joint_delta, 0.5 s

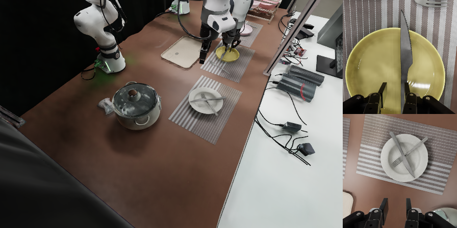R joints -5 18 7 -89 0 105 -12, 645 -504 318, -4 4 -100, 21 -98 -5, 32. L joints -27 76 -30 -33 31 107 46, 660 51 53, 3 -1 -100, -100 -1 -3, 32. Camera 825 -1094 762, -28 47 -84, 86 52 0

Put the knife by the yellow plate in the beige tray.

R500500500500500500500501 L507483503447499513492499
